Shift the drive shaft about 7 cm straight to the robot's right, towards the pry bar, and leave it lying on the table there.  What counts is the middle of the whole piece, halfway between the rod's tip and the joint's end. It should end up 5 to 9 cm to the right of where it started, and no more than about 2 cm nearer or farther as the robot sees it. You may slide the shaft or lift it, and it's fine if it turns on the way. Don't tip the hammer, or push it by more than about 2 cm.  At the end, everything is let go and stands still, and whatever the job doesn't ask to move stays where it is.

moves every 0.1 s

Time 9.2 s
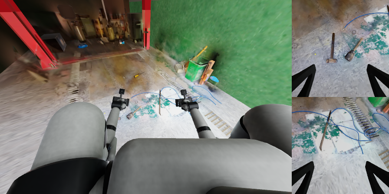C547 R581656384510565576598481503089e572604266 L442655384488565575598521498089e452604266

B505500499
B510501500
B515501500
B518502500
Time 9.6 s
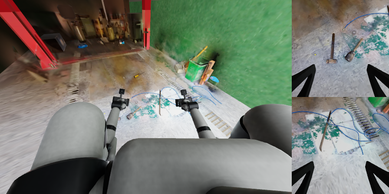C547 R581656384510565576598481503089e572604266 L442655384488565575598521498089e452604266

B519502500
B519502500
B519502500
B519502500
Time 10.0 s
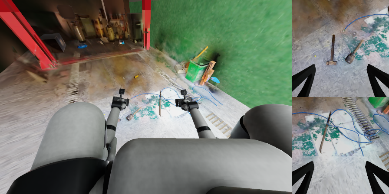C547 R581656384510565576598481503089e572604266 L442655384488565575598521498089e452604266

B519503500
B519503500
B519503500
B519503500
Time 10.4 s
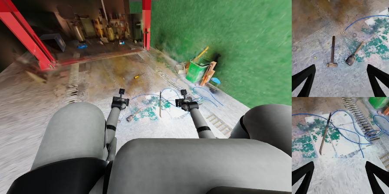C547 R581656384510565576598481503089e572604266 L442655384488565575598521498089e452604266

B519502500
B519502500
B519502500
B519503500
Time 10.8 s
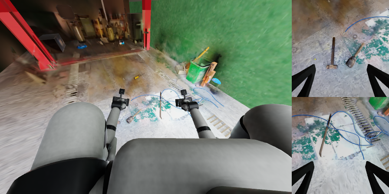C547 R581656384510565576598481503089e572604266 L442655384488565575598521498089e452604266

B519503500
B519503500
B519502500
B519502500
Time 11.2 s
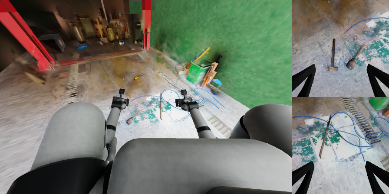C547 R581656384510565576598481503089e572604266 L442655384488565575598521498089e452604266

B519502500
B519503500
B519503500
B519503500
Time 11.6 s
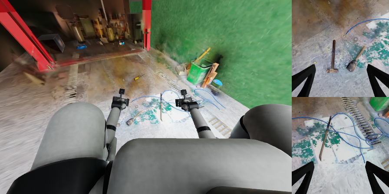C547 R581656384510565576598481503089e572604266 L442655384488565575598521498089e452604266

B519502500
B519502500
B518502500
B518502500
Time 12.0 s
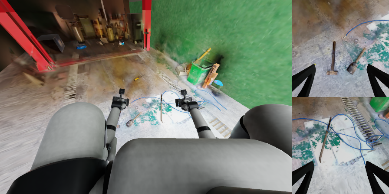C547 R581656384510565576598481503089e572604266 L442655384488565575598521498089e452604266

B518503500
B519503500
B519503500
B519503500
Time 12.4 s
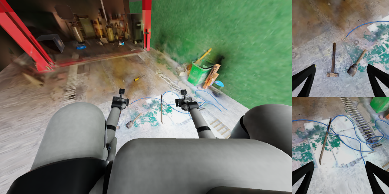C547 R581656384510565576598481503089e572604266 L442655384488565575598521498089e452604266

B519502500
B519502500
B519502500
B519502500
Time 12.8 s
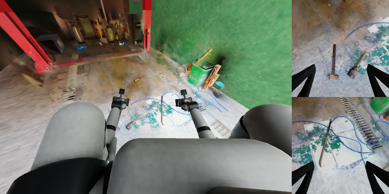C547 R581656384510565576598481503089e572604266 L442655384488565575598521498089e452604266

B519503500
B519503500
B519503500
B519503500
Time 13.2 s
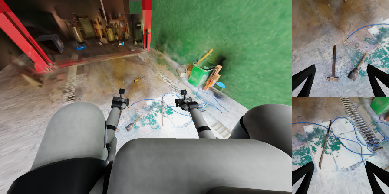C547 R581656384510565576598481503089e572604266 L442655384488565575598521498089e452604266

B519502500
B519502500
B519502500
B519502500
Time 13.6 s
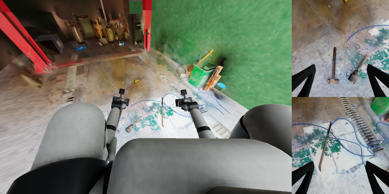C547 R581656384510565576598481503089e572604266 L442655384488565575598521498089e452604266

B519503500
B519503500
B519503500
B519503500
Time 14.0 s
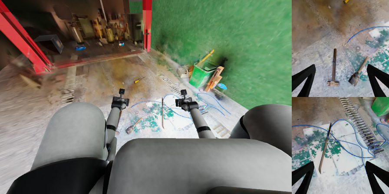C547 R581656384510565576598481503089e572604266 L442655384488565575598521498089e452604266

B519502500
B519502500
B519502500
B519502500
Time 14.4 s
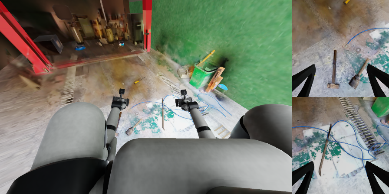C547 R581656384510565576598481503089e572604266 L442655384488565575598521498089e452604266

B519503500
B519503500
B519503500
B519502500
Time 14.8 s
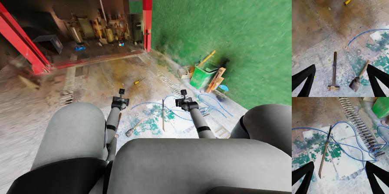C547 R581656384510565576598481503089e572604266 L442655384488565575598521498089e452604266

B519502500
B519502500
B519503500
B519503500
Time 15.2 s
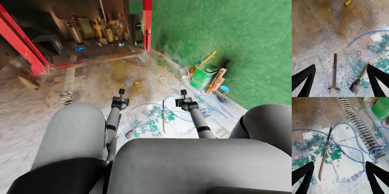C547 R581656384510565576598481503089e572604266 L442655384488565575598521498089e452604266

B519503500
B519502500
B519502500
B519502500
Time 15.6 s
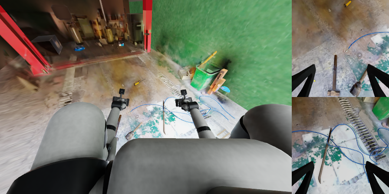C547 R581656384510565576598481503089e572604266 L442655384488565575598521498089e452604266

B519503500
B519503500
B518503500
B518502500
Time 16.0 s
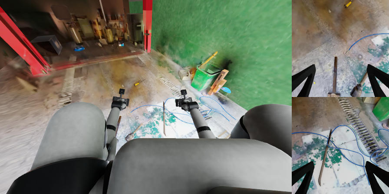C547 R581656384510565576598481503089e572604266 L442655384488565575598521498089e452604266

B518502500
B519502500
B519502500
B519503500
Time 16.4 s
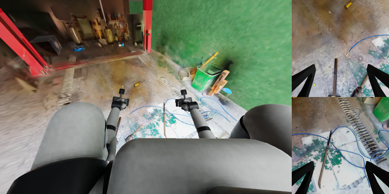C547 R581656384510565576598481503089e572604266 L442655384488565575598521498089e452604266

B519503500
B519503500
B519503500
B519502500
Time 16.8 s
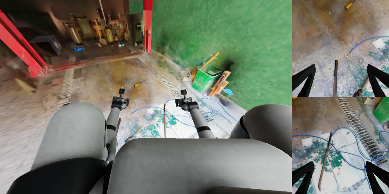C547 R581656384510565576598481503089e572604266 L442655384488565575598521498089e452604266

B519502500
B519502500
B519502500
B519503500
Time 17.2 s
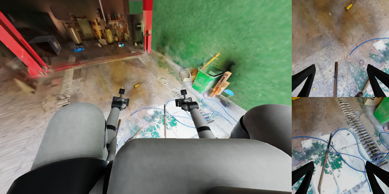C547 R581656384510565576598481503089e572604266 L442655384488565575598521498089e452604266

B519503500
B519503500
B519502500
B519502500
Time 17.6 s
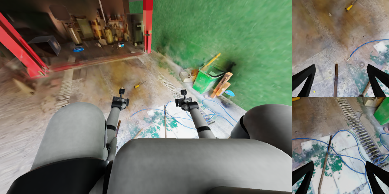C547 R581656384510565576598481503089e572604266 L442655384488565575598521498089e452604266

B519502500
B519503500
B514502500
B509502500
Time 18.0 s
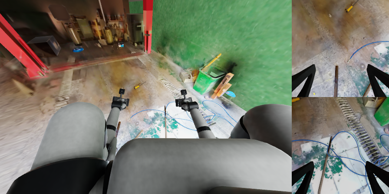C547 R581656384510565576598481503089e572604266 L442655384488565575598521498089e452604266

hold
hold
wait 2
L501515500497501500500
L502531499493503500500
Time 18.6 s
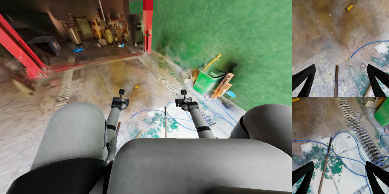C547 R581656384510565576598481503089e572604266 L441659384488567573598521497089e453603268

L503540498491504500500
L505536501492504500500
L505532504493504500500
L506532503493504500500
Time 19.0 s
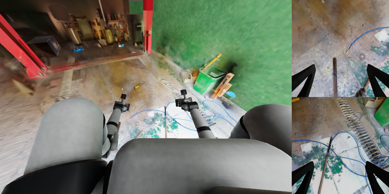C547 R581656384510565576598481503089e572604266 L442675383491575565597521490089e454599276

L506533503493504500500
L505532503494504499500
L505518504496503499500
L508515507496503499500
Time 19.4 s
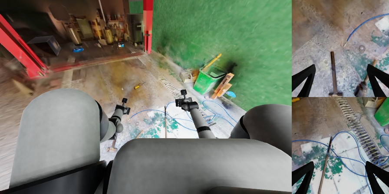C547 R581655384510565576598481503089e572605266 L441687381492581558597520485089e459591289

L510520506496504499500
L514522505496503499500
R501507498 L514530499496503498500e513525504
R502507498 L504525498495502499500e510522504
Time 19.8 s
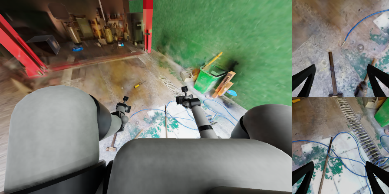C547 R580647385510564576598481503089e574604265 L443686383495584554596519480089e465587294

R502506499 L506527497495503499500
R502506499 L507519503497502499500
R502504500 L504523501497503500500
R502504500 L502520502496502500500
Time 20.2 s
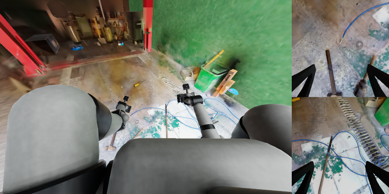C547 R580640384510565575598481503089e575604265 L444685383497586550596517477089e465586295

R501503501 L503528497495503500500
R501502501 L502523499495502500500
R502502502 L503528496495503500500
R502502501 L501521500495502500500
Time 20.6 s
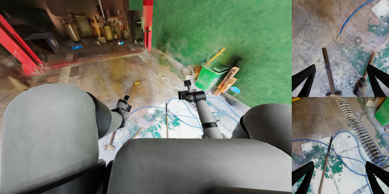C547 R580631384510565575598481503089e576603266 L446684383498589545595515474089e465585296

R501502501 L502526497495503500500
R501502501 L499521500495502501500e503524502
R501502501 L500528496495503501500e504530499
R502502501 L501522500496501500500
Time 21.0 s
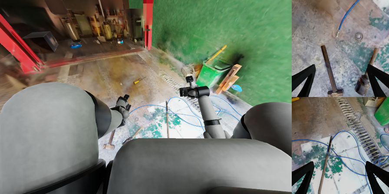C547 R581622384511565575598481502089e577601268 L444682382498592540594515470089e466583297

R501503501 L506527498496502499500
R501503501 L504521500496501499500
R500502501 L503526497496503500500
R500501501 L502520500495502501500
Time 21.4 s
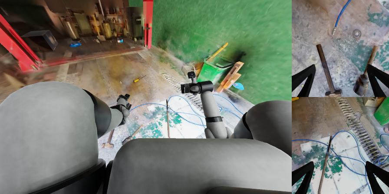C547 R581614384511565575598481502089e578600271 L446680382500594535594513467089e466582298

R501501502 L502528495495503500500
R501502502 L501522499495502500500
R500503501 L502527497496503500500e503530500
R499502501 L499520500496501501500e503526502
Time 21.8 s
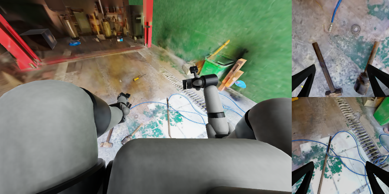C547 R581604384511565575598481502089e579597274 L446678382500595530592512464089e466580299

R499502501 L502527499
L506538496
R499502501 L506542494
R499502501 L503531495
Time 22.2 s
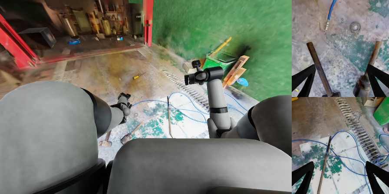C547 R581595384512565575598480502089e580594278 L447680380501596528593510464089e467581299

R499502501 L501530496
R498501500 L502534495
L503539493
R498502501 L505540489
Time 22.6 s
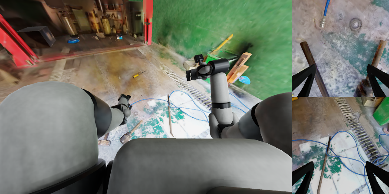C547 R581586384511565575598481502089e581590282 L448682378500596528593511464089e467582298

R499503501 L506541483
L506538482
R503500500 L506531478
R504501500 L507525474
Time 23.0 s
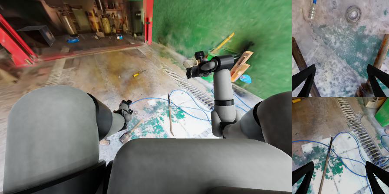C547 R580583384510564576598482503089e582589283 L449693370500596528592511463089e468589292

R502501500e502501502 L508522469e511556445
Re502503504 L509513466500503500495e511566428
R501502500 L512512459500507500495e506562423
R501502500 L510520445497507501500e500542434
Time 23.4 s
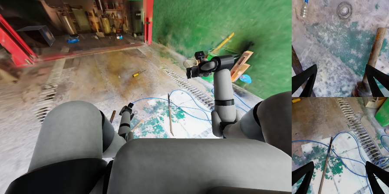C547 R580582384510564576598481503089e583588283 L454694361501595532590513458084e471604273

R502501500 L503522443495507503500
R502501500 L502512454497508503500
R502501500 L503503465499508503500
L501502477499504502500
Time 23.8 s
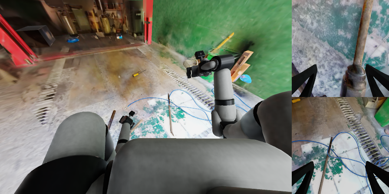C547 R580582384510564576598481503089e583588284 L456698345501596529585515449084e469611255

R502500500 L501504478499503501500
L502503480499504501500
L502503480499505502500
L501504482499504501500
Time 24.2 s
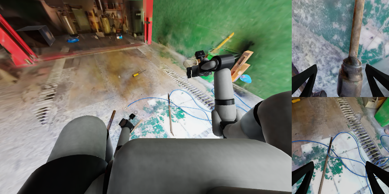C547 R580582384510564576598481503089e583588284 L456698339500596529583516446084e468612248

L501502487499503501500
L502501490
L502501491500503501500
L501502491
